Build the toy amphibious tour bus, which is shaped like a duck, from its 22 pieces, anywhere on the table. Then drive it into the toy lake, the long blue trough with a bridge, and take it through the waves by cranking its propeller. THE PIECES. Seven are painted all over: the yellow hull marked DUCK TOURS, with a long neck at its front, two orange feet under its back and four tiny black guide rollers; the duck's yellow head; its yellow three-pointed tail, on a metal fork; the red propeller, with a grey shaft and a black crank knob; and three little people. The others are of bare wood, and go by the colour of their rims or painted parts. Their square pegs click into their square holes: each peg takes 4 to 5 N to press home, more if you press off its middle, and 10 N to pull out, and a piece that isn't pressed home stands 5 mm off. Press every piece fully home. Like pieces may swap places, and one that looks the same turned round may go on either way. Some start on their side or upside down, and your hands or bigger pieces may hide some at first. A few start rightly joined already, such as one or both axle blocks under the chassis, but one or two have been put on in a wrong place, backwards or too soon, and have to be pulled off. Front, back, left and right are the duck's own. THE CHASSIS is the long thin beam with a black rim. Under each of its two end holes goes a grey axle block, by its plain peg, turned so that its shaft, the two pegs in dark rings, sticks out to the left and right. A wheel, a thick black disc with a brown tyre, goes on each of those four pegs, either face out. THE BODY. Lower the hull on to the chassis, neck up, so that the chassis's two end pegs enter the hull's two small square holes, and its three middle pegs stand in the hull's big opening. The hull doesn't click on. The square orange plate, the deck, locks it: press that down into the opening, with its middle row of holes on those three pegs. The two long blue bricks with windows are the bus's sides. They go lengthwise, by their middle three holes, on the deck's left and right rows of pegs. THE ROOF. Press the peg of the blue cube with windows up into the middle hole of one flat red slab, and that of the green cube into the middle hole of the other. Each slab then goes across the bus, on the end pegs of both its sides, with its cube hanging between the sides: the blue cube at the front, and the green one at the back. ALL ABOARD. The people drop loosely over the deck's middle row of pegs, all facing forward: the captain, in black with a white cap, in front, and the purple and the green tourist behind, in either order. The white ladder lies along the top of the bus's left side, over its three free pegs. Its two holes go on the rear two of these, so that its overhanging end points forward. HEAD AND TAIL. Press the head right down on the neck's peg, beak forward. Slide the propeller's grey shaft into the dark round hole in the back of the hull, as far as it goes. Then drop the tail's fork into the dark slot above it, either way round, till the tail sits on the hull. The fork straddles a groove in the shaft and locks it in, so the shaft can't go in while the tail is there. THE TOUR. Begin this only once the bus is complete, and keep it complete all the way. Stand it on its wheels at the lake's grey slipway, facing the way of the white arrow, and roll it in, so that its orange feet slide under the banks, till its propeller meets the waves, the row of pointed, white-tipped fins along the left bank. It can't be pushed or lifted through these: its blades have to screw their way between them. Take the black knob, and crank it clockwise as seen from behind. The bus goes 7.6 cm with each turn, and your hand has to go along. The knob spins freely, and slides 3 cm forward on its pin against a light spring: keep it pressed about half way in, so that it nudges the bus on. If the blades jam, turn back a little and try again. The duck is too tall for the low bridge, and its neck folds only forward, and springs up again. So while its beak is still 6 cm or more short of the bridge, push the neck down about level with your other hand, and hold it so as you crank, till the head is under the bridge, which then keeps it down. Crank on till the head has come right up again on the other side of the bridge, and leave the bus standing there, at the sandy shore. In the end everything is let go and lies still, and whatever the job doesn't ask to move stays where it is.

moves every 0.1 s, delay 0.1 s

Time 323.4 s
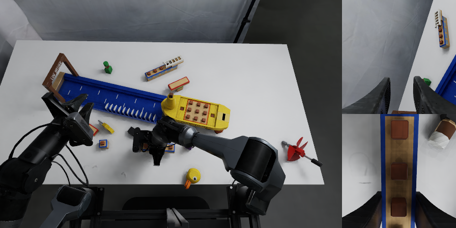C568 R489696299484599500504500600031 L448626313530532590534584458025

R500497501
hold
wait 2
R494492506503501503490
R488484510504502506490
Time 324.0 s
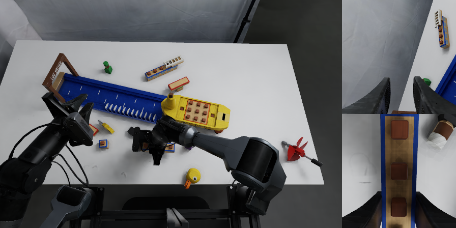C568 R489695299483599501505500600031 L448626313530532590534584458025

R479469517506503510490
R473459522508504514490
R471449525510504517490
R473444527511505518490
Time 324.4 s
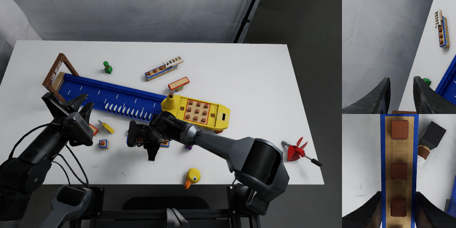C568 R483686303474596507507495600031 L448626313530532590534584458025

R477439529511505518490
R481437529511505518490
R490435528512505517490
R496434527512505517490
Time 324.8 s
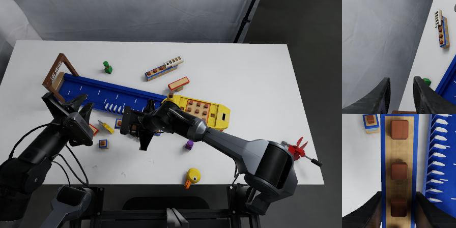C568 R477667310457588518514486598031 L448626313530532590534584458025

R507436527513504515490
R516437527513504513490
R530446525513504508490
R540455523512504504490
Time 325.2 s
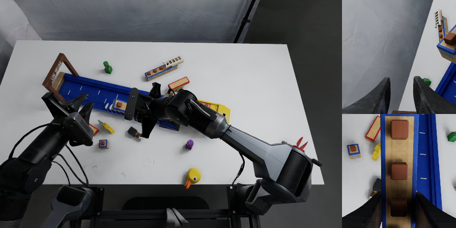C568 R480647318446578531522478595031 L448626313530532590534584458025

R545474518509503499490
R546491513506502495490
R543502509504502493490
R541511506502501491490
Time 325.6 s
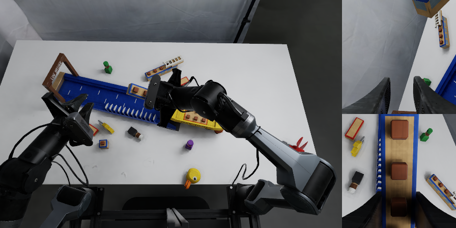C568 R494637323447575540526469592031 L448626313530532590534584458025

R541516504500501490490
R541519503499501489490
R539523501497500489490
R537526500496500489490
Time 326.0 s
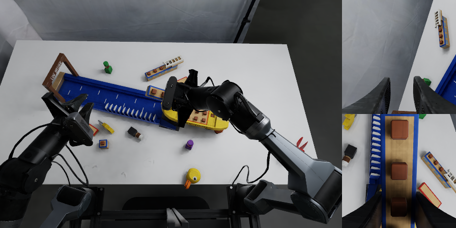C568 R507641324456580540524467591031 L448626313530532590534584458025

R536528498495500489490
R534531497493500489490
R533533496492500489490
R532534495491499489490
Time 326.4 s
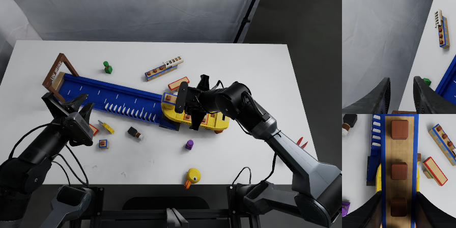C568 R519650323466587535521471593031 L448626313530532590534584458025

R529537495489500489490
R527539496487500490490
R522537497487500491490
R516540502485501493490
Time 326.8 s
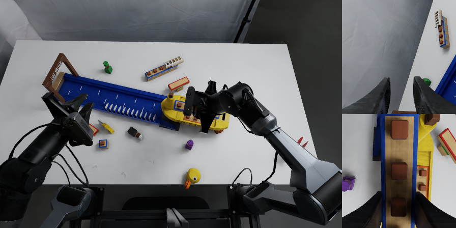C568 R528660322477594525519479596031 L448626313530532590534584458025

R509540505484502494490
R505537506485503496490
R500530507489502498490
R497523507493502500490
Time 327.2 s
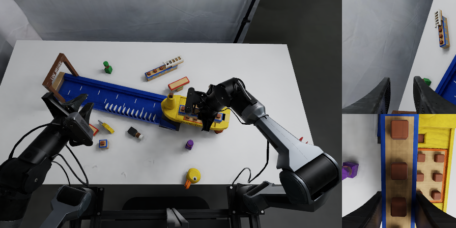C568 R532672324485598511520492598031 L448626313530532590534584458025

R496519506494501501490
R496516506496501501490
R496514507497501501490
R496511506
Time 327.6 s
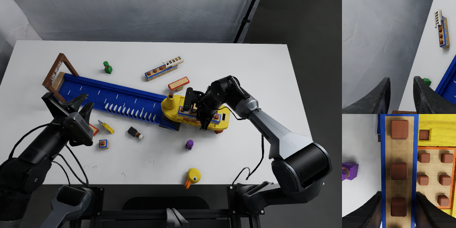C568 R532677325486599505522498598031 L448626313530532590534584458025

R496511506
R496511505
R497513504
R497514503
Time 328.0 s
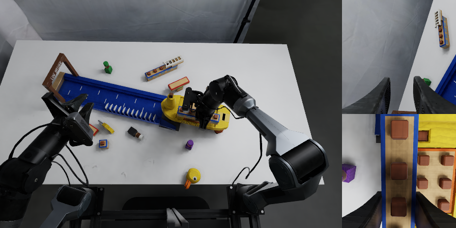C568 R531679326486599505522498597031 L448626313530532590534584458025

R498512502
R498509501
R498508501
R499507501
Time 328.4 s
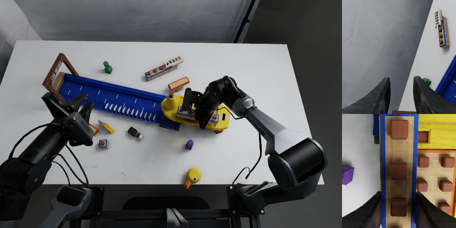C568 R531680326486599505523498597031 L448626313530532590534584458025

R499507501
R499507501
R498507500
R498507500
R499506500
R499505501
R499505501
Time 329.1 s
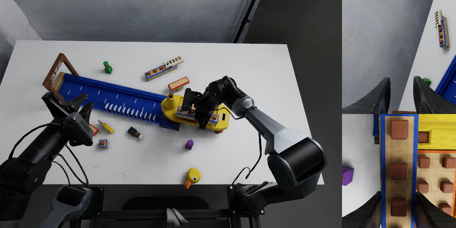C568 R531681326486599505523499597031 L448626313530532590534584458025

R499505501
R499504501
R499504500
R499504501
R499504501
R499504501
R499504500
R499504500
R499503500
R499503500
R499503500
R499503500
R499503500
R500503500
hold
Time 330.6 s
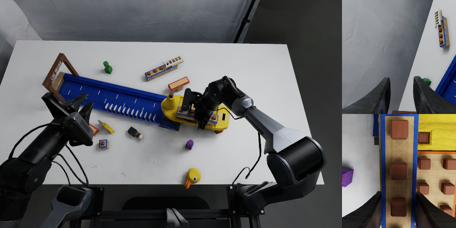C568 R531682326485599504523499597031 L448626313530532590534584458025

hold
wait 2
R500500500499500501490
R500501500
R500502500
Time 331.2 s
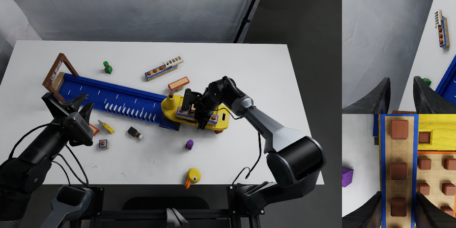C568 R531682326485599504523500597031 L448626313530532590534584458025

R500503500
R500503500
R500504500
R500504500
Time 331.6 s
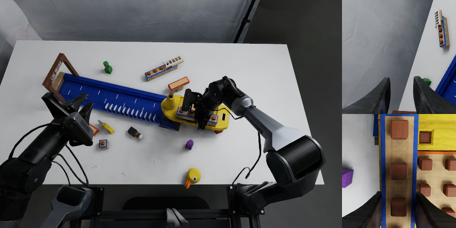C568 R531683326484599504523500597031 L448626313530532590534584458025

R500504500
R500503500
R500503500
R500502500
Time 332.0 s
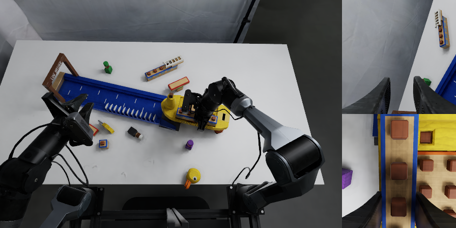C568 R531684326484599504523500597031 L448626313530532590534584458025

hold
R500501499
R499501498
R498501499
R497501500
R499501501
R501501503
R502501502
R502501500
R500501499
R499501498
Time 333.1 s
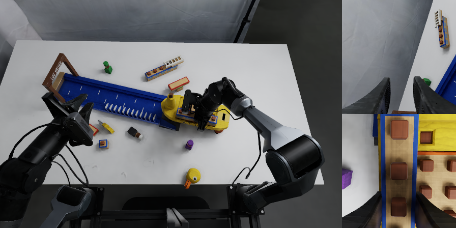C568 R531685326484599503522500597031 L448625313530532590534584458025

R499501499
R500501500
R503509498497500498490
R505516495496500497490
R507521492494499495490
R509525489492499494490
R511530486490498493490
R513535483488498492490
R515537480487498491490
R518538478486498490490
R517534479488498490490
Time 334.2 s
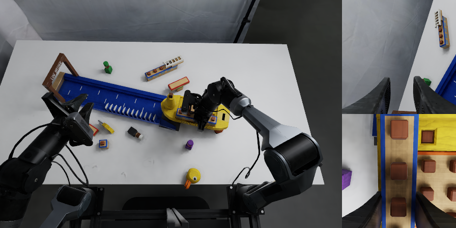C568 R531686327484599502522501598031 L448625313530532590534584458025

R516533480488498491490
R516533480488498491490
R516533480488498491490
R510520488493499494490
R504507496498500498490
R505509495497500498490
R507514492495500496490
R507515492495499496490
R507515492495499496490
R507515492495500496490
R507515492495500496490
R507515492495500496490
R507515492495499496490
R505510494497500498490 L505499509497501499500
R503506496498500499490 L510499518494501498500
R502504497499500499490 L516502528490502497508
R501502498500500500490 L519507534487502495508
R501501498 L519510534486502495500
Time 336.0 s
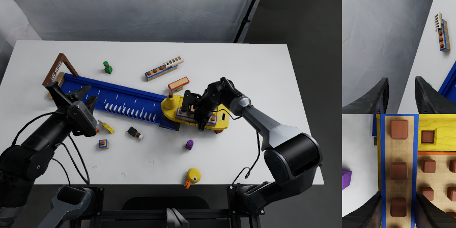C568 R531686327484599503522501598031 L451624319532536588534582454030

R501501498500500500523 L519513534486501495506
R501501499500500500523 L519514535486501495506
R501501499500500500519 L520516536486501494500
L514514524489501495500
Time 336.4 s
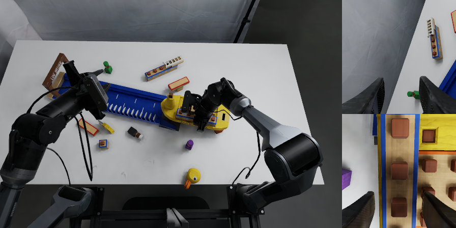C568 R531686326484599503522501597051 L458627332536546581537573443037

R501496499 L513515523489501496505
R502493499 L514517526489501496505
R502490499 L517520532488501495500
R502490499 L512517522490501496500
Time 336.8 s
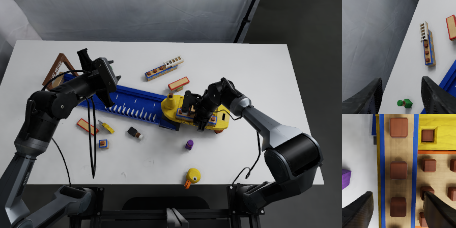C568 R531686327484599503522501597053 L463631341539552576540565435042

R502485499 L512519521490501496506
R503481498 L513521524490501496506
R504478497 L516525530488502495500
R504482497 L511520521491501496500
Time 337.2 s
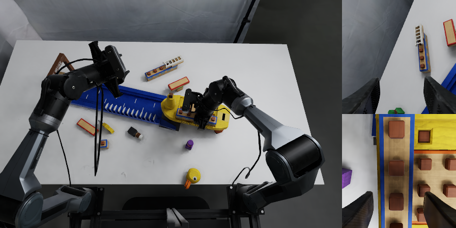C568 R531683327484599503522501597053 L468637351542557570542557429047

R504483497 L511521519491501496500
R504482498 L512523521490501495505
R505480498 L514528527489501495505
R504483498 L510523518491501496500
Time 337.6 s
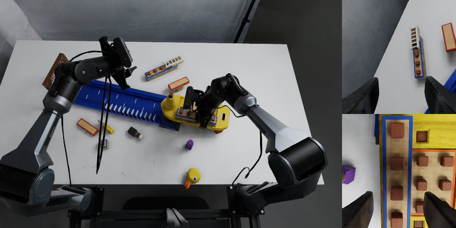C568 R532679327483599503522501597053 L472643359545561565544548424050

R504486497 L510524517491501496500
R504488497 L511526519491501495500
R504488498 L513530523490501495500
R504489498 L508524515491501496500
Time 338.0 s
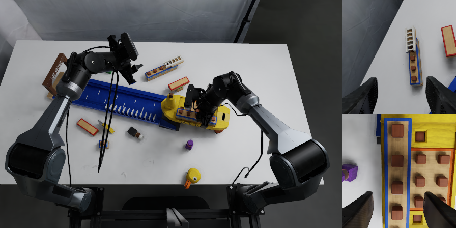C568 R532676327483599503522501597053 L475651367548564560545540420052

R504491498 L508526514491501496500
R503493498 L509528516491501495500
R503494498 L511533520490501494500
R503494498 L508526513492501496500
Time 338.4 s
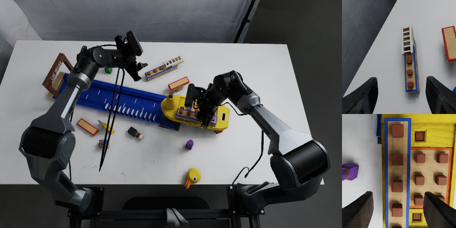C568 R532675327483599503522501597053 L479660373551567554547532417052

R503494498 L508527511492501496500
R503494498 L509529512491501495500
R503494498 L510535515490501494500
R502495499 L506527510492501495500
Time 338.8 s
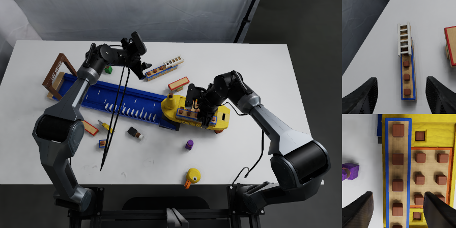C568 R532675326483599503522501598053 L482670379553569549548523415052

R502497500 L506529508492501495500
L507531510492501495500
L509535512491501494500
L506527507493501496500
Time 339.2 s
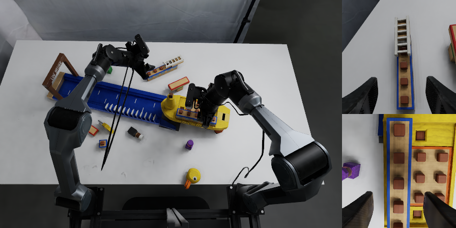C568 R533674326483599503522501598053 L484680384557570544549514414052

L504524504493501496500
L504520503494501496500
L504519503494500495500
L503519502494500496500
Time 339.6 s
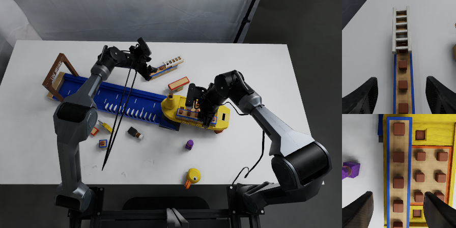C568 R533674326484599503522501598053 L486689386559570540550508414052

L502516501495501497500
L501509500496501497500
L501507499497501497500
L501506499497501497500
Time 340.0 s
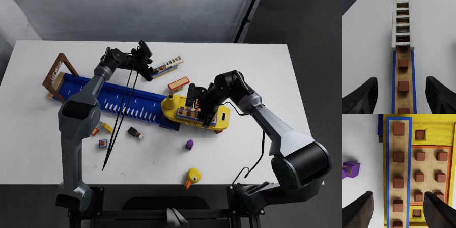C568 R533674326484599503522501598053 L487694388560570539551504414052

L501507499497501497500
L501508498496501497500
L500509499496501498500
L500507498497501498500
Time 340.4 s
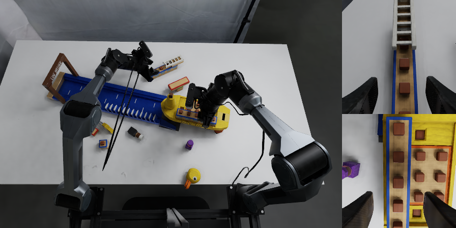C568 R533674326484599503522501598053 L487696389561570538551502414052

L500503497497501498500
L499501497498501498500
L499500497498501498500
L499500497
